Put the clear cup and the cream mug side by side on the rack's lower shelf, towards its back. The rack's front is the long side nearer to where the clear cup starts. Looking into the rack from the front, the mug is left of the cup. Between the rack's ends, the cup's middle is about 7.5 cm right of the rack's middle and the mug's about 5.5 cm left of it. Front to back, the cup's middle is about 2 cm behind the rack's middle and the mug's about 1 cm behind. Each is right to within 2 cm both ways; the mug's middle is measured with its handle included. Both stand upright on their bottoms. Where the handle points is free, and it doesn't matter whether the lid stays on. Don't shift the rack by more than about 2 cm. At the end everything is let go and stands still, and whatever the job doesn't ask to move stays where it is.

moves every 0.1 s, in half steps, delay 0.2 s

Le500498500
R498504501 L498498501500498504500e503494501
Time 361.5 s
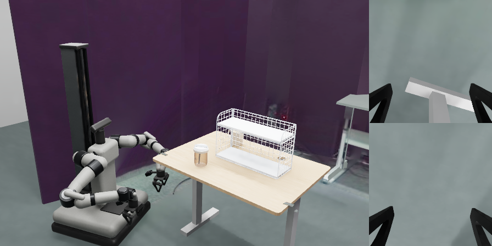C520 R428803670500600499542501591089e349745640 L461802759500600501533499594089e426743836

R498504501 L497494503499494509500e503488501
R498504501 L493490505499490513500e503480503
L495486509500486515500e504472505
L494482511499482520500e504464505
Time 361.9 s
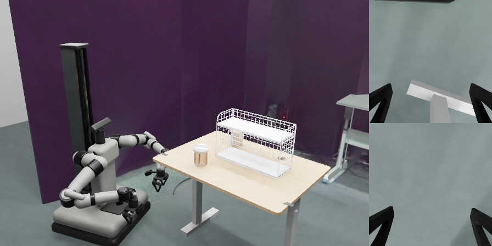C520 R428803670500600499542501591089e349745640 L460802759495600500530501595089e426742836

L496478512498478522500e504460505
L500472511497474525500e504454505
L500466511498470527500e504450505
L507458512498464527500e501446504
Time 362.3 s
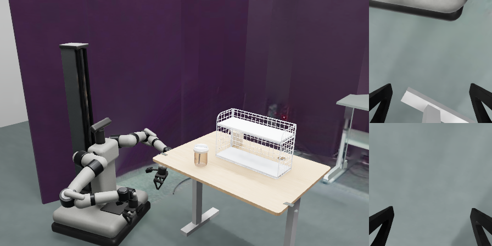C520 R428803670500600499542501591089e349745640 L458798761478598498516506599089e427735837

L513450512496460527500e498440505
L518446512497456529500e497438503
L524440512496454527500e494436502
L535430512493450526500e490434502
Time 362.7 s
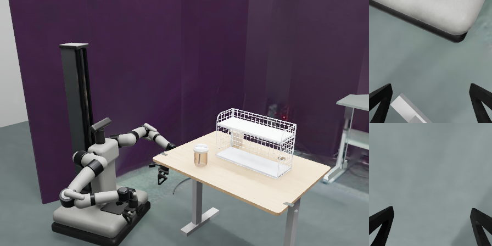C520 R428803670500600499542501591089e349745640 L459789763459590487488508599089e427725837

L545424515493446526500e486432501
L552420518492442524500e482432498
L560410517489440522500e476430499
L567400523488438518500e473432498
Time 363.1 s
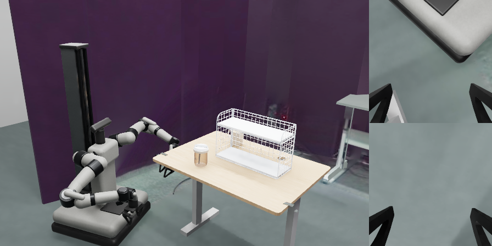C520 R428803670500600499542501591089e349745640 L465775766449579466451506587089e424712838

L574394529485438517500e469434497
L578386534484438513500e467436498
L577386543481438512500e464436495
L574388552481438512500e460438492
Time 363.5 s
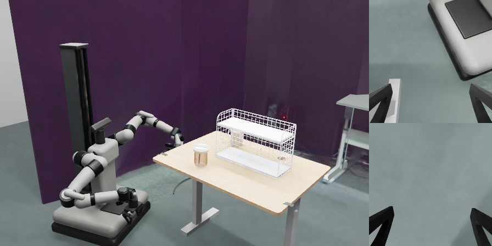C520 R428803670500600499542501591089e349745640 L478755770459567438419504558089e419700837

L570392563479438513500e458446493
L564382565475440508500e456450492
L561366568474444500500e453452491
L552364572473448498500e453456491
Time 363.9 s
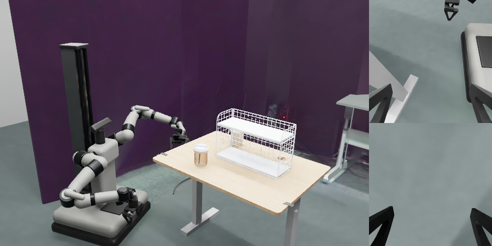C520 R428803670500600499542501591089e349745640 L493729782487549414401502515089e411688835

L541370576473452498500e455460490
L530376576473456498500e457464489
L522380577474460495500e457470489
L514388574476464494500e460474490
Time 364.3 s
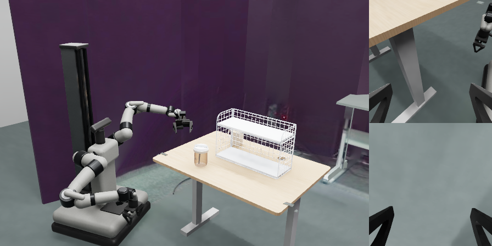C520 R428803670500600499542501591089e349745640 L501705796516531406401501484089e403681834

L508396568478468494500e462478491
L501408562480472493500e467482492
L496422555483476494500e471484492
L494438545485482495500e476488494
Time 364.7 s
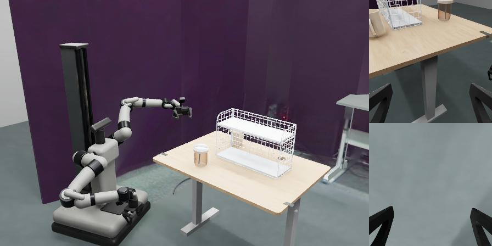C520 R428803670500600499542501591089e349745640 L502686808534516407406500465089e397677832

L496452534490486496500e483492496
L498472522495490498500e490496497
L501486513497494499500e493498498
L501494508
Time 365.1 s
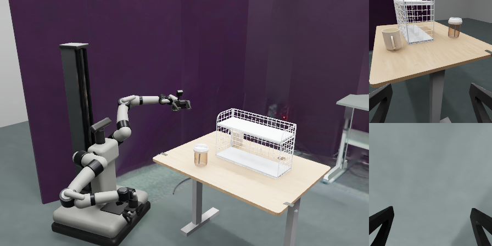C520 R428803670500600499542501591089e349745640 L501678813541510409409499459089e394676831

L500496506
L500498506
L500496506
L500496504
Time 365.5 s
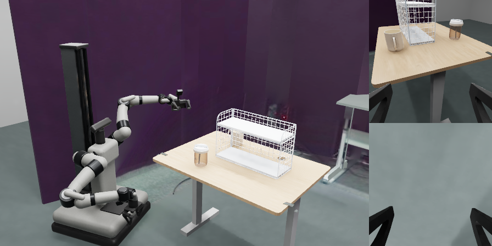C520 R428803670500600499542501591089e349745640 L501678813541509409409499459089e393675831

L501496504
hold
hold
hold
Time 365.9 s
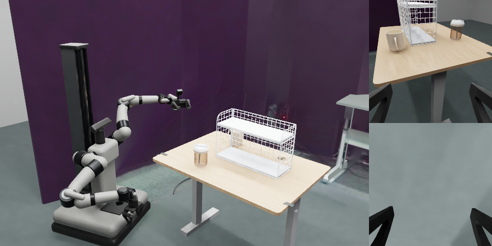C520 R428803670500600499542501591089e349745640 L502678814542509410409499458089e394675831

B504499497
B509497495
B513495493
B516493492
B517493492
B517493492
B517493492
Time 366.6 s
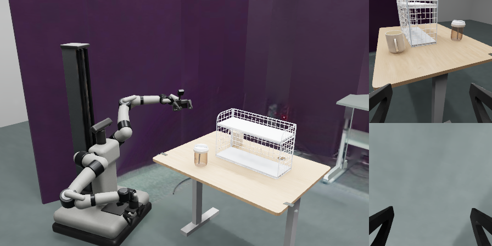C520 R430803667500600499543501590089e350745638 L505678810541509409409499459089e397675829

B517492492
B517492492
B517492492
B517492492
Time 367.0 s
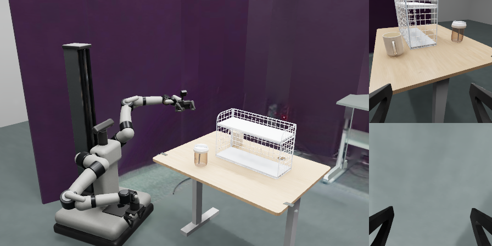C520 R432803663500600499545501589089e352745635 L509678804540509409408499460089e402675825

B517493492
B517493491
B517493492
B517493491
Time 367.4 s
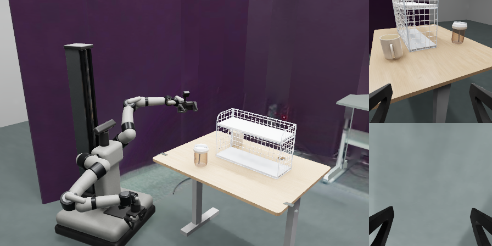C520 R434803659500600499546501589089e353745632 L514678798538509408408499462089e406675821

B517492492
B513494494
B509496497
B505497499
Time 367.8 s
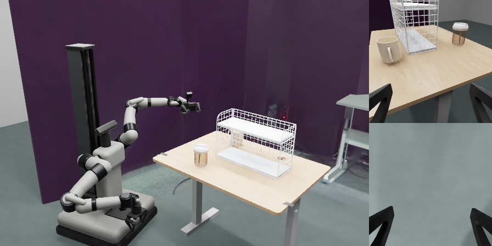C520 R435803654500600499548501588089e354745630 L518678792536509407407499463089e410675817

hold
hold
hold
hold
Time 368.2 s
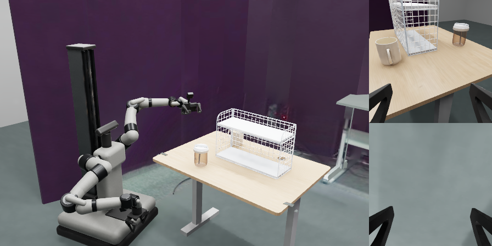C520 R436803653500600499548501588089e355745629 L519678792536509407407499464089e412675816

L521512488500494500500
L541524474502490499500
L551534463500488500500
L556544460501488502500
L557544462501486502500
L533526476500492500500
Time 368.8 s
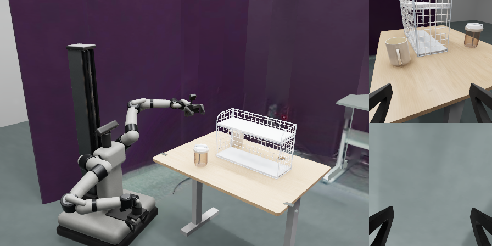C520 R436803653500600499548501588089e355745629 L530682786547508412412500452089e415677817

L533530476500494500500
L547532469502488499500
L556542460503486501500
L536538469502494504500
